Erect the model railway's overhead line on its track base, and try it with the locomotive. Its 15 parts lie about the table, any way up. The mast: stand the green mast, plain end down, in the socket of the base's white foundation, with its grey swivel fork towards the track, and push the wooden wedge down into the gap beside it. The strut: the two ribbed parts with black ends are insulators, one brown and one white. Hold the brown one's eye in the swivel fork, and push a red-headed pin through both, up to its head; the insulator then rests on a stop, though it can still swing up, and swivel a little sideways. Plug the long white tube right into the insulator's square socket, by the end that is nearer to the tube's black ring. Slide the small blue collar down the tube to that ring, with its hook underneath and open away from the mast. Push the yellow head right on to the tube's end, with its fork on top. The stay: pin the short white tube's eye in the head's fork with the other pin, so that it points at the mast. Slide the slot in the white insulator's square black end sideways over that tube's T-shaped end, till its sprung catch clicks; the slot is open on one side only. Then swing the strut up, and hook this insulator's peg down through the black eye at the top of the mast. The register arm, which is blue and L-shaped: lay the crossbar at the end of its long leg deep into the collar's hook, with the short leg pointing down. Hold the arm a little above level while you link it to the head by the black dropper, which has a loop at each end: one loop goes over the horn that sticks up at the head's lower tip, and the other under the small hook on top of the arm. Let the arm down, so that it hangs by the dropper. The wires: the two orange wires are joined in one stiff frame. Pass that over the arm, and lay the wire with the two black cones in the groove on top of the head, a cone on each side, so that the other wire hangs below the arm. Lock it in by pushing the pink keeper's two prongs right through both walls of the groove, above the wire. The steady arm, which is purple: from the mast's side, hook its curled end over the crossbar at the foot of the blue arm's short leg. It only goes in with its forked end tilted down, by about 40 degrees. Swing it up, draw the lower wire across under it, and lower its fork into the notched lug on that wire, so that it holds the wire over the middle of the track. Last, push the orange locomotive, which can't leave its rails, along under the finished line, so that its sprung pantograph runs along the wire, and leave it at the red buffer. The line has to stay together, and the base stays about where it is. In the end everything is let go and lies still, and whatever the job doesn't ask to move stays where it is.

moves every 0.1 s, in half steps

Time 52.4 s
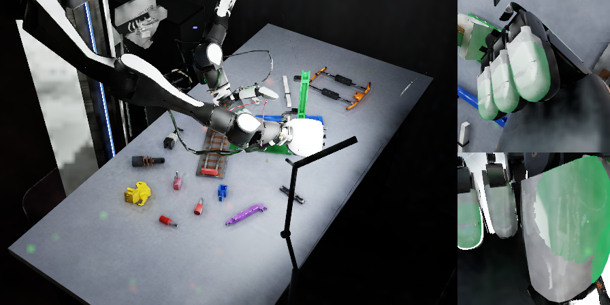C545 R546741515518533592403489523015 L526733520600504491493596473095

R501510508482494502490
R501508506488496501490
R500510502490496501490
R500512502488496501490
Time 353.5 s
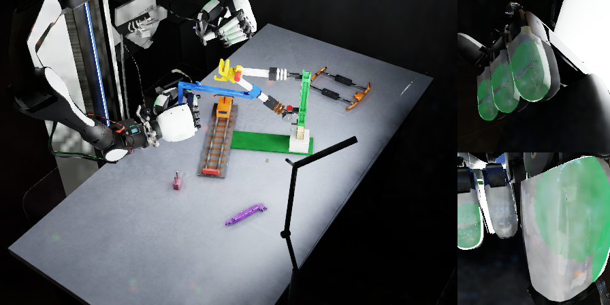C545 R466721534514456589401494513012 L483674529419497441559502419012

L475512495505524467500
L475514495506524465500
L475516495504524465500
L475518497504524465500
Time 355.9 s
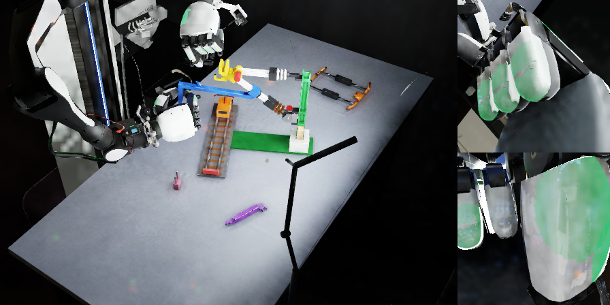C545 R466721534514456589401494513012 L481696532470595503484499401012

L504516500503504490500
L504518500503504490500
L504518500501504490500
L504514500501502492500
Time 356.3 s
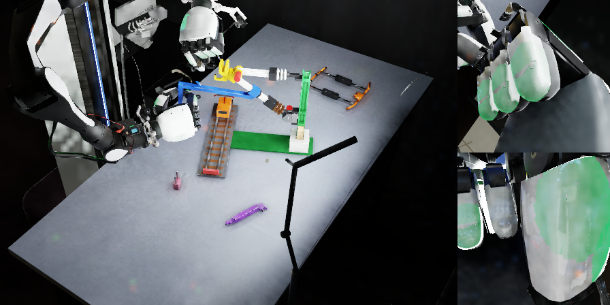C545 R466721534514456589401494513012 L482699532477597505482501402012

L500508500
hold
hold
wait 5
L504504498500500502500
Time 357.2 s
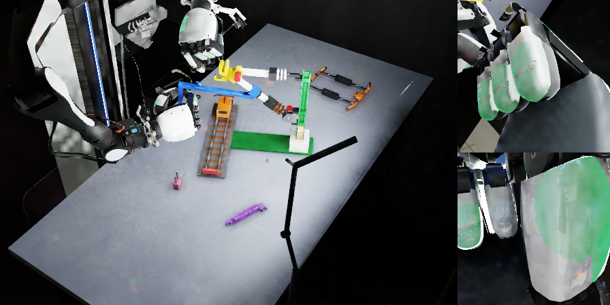C545 R466721534514456589401494513012 L482699532478597506482502402012

L509506493502500504500
L509506493
L511506493502498504500
L509508493
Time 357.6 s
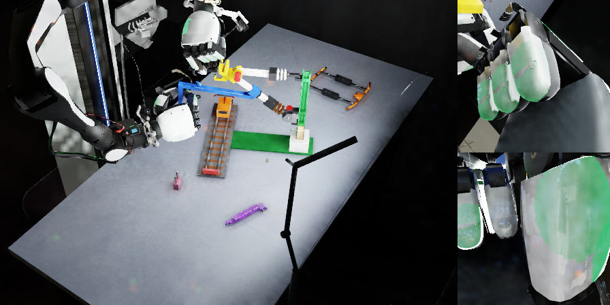C545 R466721534514456589401494513012 L483701530476597507482503402012

L507506493500498504500
L506502495
hold
hold
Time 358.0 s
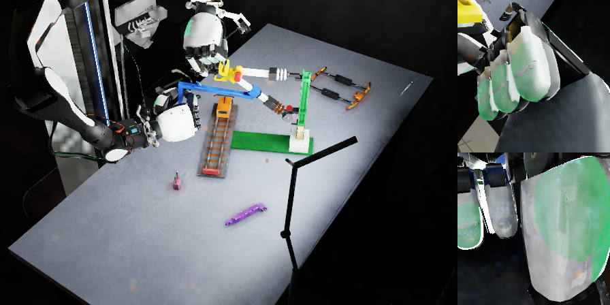C545 R466721534514456589401494513012 L484701530475597507483502402012

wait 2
L502504502
L502508504
L502508504
L502504502
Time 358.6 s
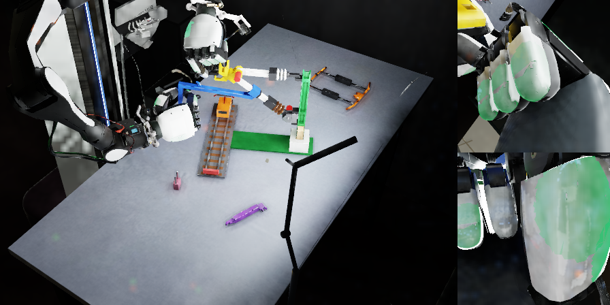C545 R466721534514456589401494513012 L484702530475597507482502402012

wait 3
L502498502
L502496504
L502498502
hold
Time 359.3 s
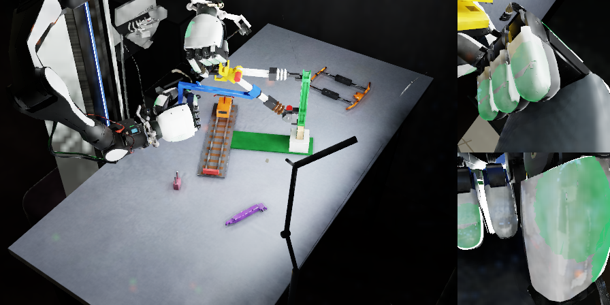C545 R466721534514456589401494513012 L484702530475596507482503402012

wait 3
L502500500
L500502500
L500502500
L500506500500498496500
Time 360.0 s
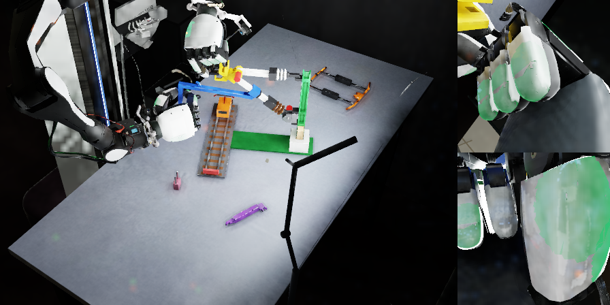C545 R466721534514456589401494513012 L485702530475597507483502401012

L500512500499498490500
L498512500499500490500
L494514501499502490500
L496516500499502490500
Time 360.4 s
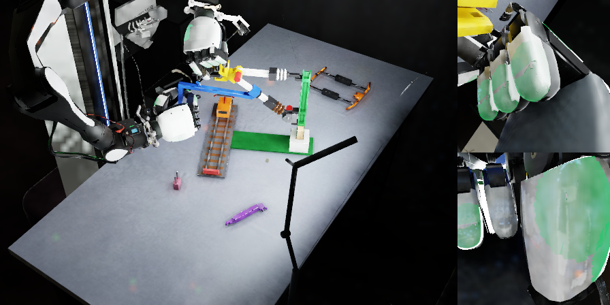C545 R466721534514456589401494513012 L485704530481598505484502401012

L496514500499502490500
L496508500
hold
hold
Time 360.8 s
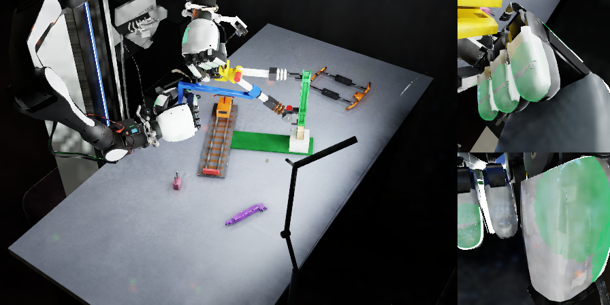C545 R466721534514456589401494513012 L485706530484599505484503401012

hold
R502498500 L498506500502500498500
R504498500498502500493 L498512500501500494500
R502498500 L496510500501500490500
L492504501503502490500
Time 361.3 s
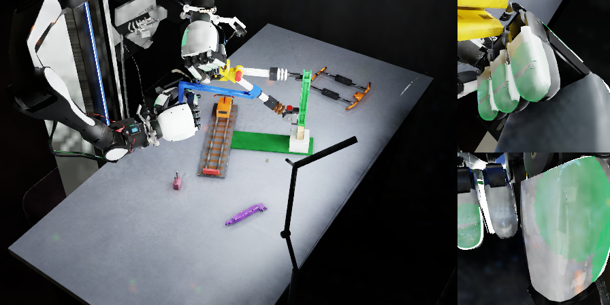C545 R467721534514457589401494513012 L485707530488599505485503401012

L492504501503502490500
L494504501501502492500
L496502500
hold
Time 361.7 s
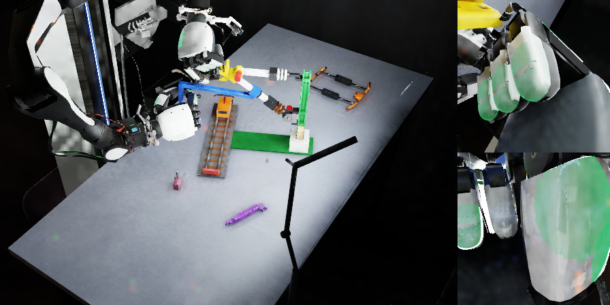C545 R467721534515457589401494513012 L484707530493600506485505401012

hold
hold
L498504500501502492500
L496506500500504482500
L496506500500504480500
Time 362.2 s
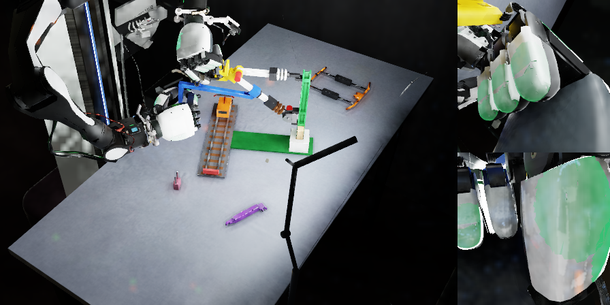C545 R467721534515457589401494513012 L485708530499600506484505401012

L496506500500504484500
L498504500499502488500
L498504500499500488500
L498506500498500484500
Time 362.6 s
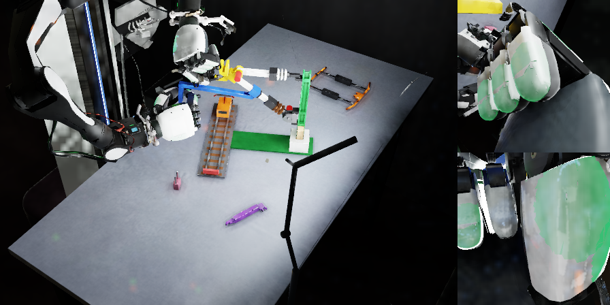C545 R467721534515457589401494513012 L485708530508600504485506401012

L498506500500502480500
L498504500500504486500
L496502500499502494500
hold
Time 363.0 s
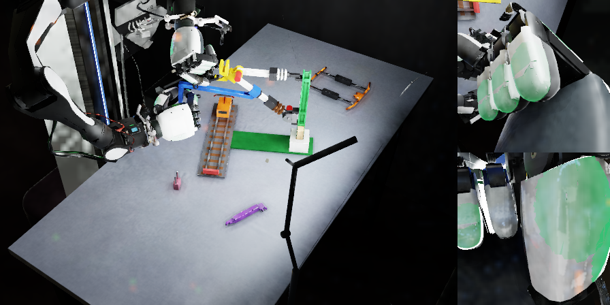C545 R467721534515457589401494513012 L484709530516599504485506401012

hold
hold
hold
L500502500502500500518
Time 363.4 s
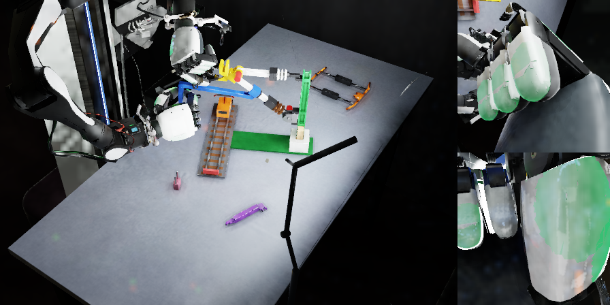C545 R467721534515457589401494513012 L484709530516599504484506401012

L500502500502500500518
L500502500500500502511
L502498500500500500508
L502498500500500500506
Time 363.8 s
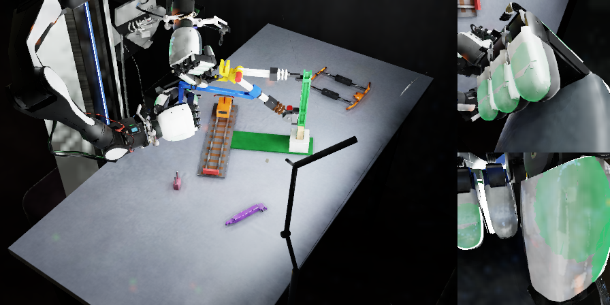C545 R467721534515457589401494514012 L483709530515599505484507402019

L502498498500500500505
L502500498500500500505
hold
hold
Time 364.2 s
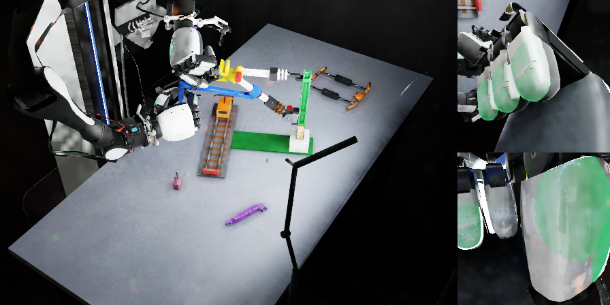C545 R467721534515457589401494514012 L484710530515599505484507402020

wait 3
L506484499
L512468497
L510474495
R500504498500498498493 L510476497
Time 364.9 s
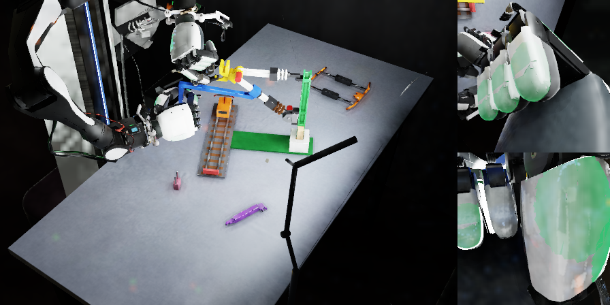C545 R467721534515457589401494513012 L485705529516599505483507402020

R502508496499498494493 L508476499
R503512494497498494493 L508474497
R502508498 L506484497
R502510498500500496493 L502494500
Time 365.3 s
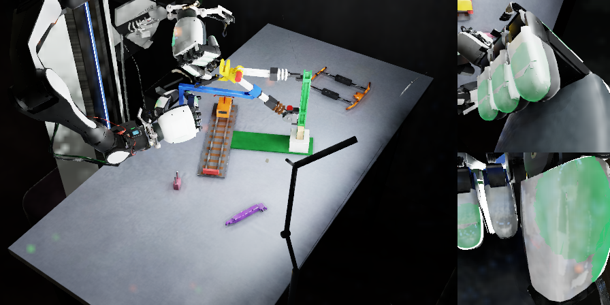C545 R467723533512458590401497512012 L486702529515599505484507402020

R502514500499502492493
R502516500499502492493
R502516502499500492493
R502516500499500492493
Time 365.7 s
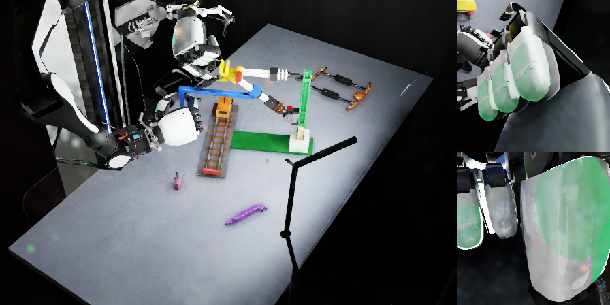C545 R467725533510458590401502512012 L486702529515599505484507402020

R502518500499500490493
R502512500499500494493
R502506502
hold
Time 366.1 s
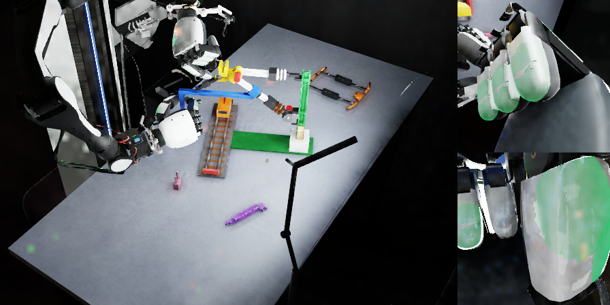C545 R467727533509457590401505512012 L486702529515599505484507402020

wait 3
R502502500500502500517
R502500500500502500517
R502500500500500500513
R500500500500500500508
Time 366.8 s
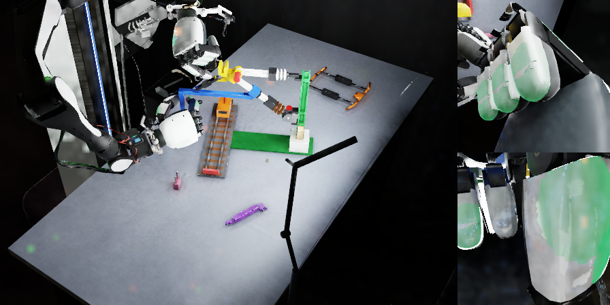C545 R468727533509458590401505513017 L486702529515599505484507402020

R498500500500500500506
R498500500500500500505
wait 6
L498478514497492508510
L493458531494484517510
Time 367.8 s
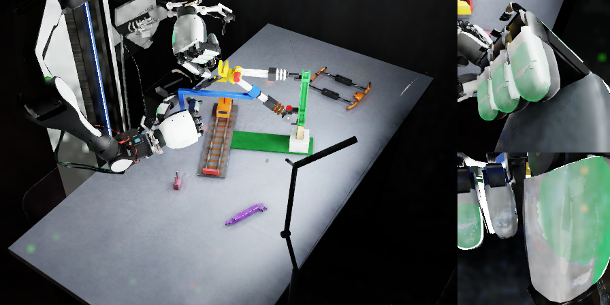C545 R468727533510458590401505513018 L485699531511599504486506401022

L495468545490476523508
L496490553491472525506
L498508555495468527505
L500512552495468527505
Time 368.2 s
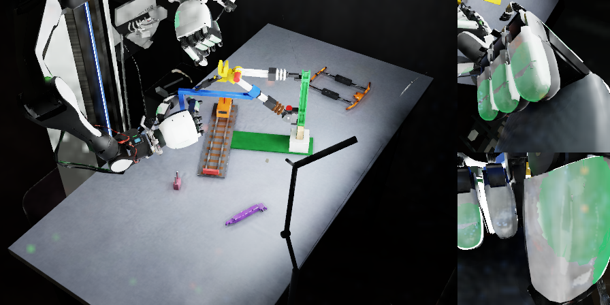C545 R468727533510458590401505513018 L483697539493600500503500400025

L505512546495468525500
L507514544495466525500
L512514539495466525500
L516516538496466523500
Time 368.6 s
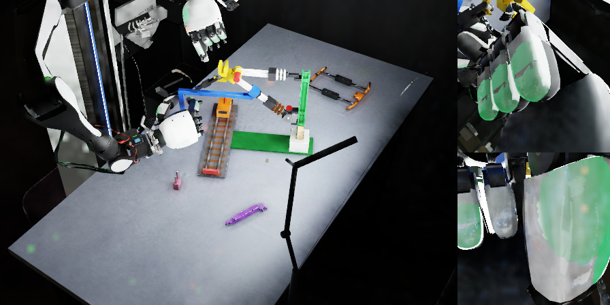C545 R468727533510458590401505513019 L483699545476597492524498403026

L526518535500464522500
L531518531502464520500
L539520528502462518500
L545520527504462518500
